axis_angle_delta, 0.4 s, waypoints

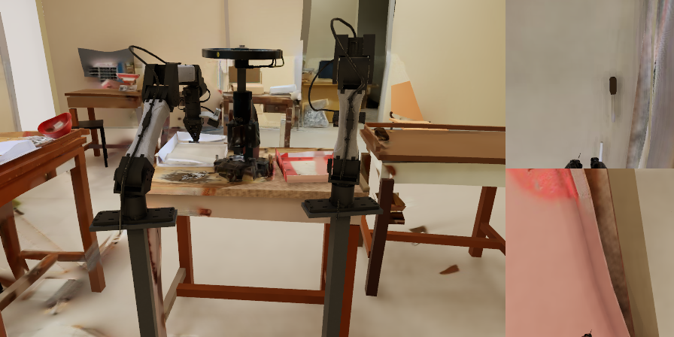R 249 -389 128, 24 -13 -96, -42 -91 2, 0. L 473 130 99, 13 -4 -99, -98 13 -13, 7. Camera -873 83 413, 94 -12 -31, -13 -99 0

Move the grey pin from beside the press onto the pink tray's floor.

right position: 0.8 -0.9 0.5; rotation: 0.79 -0.20 0.58 1.7
left position: -1.0 1.0 0.8; rotation: 0.51 0.76 0.41 2.5; gripper: 0.7
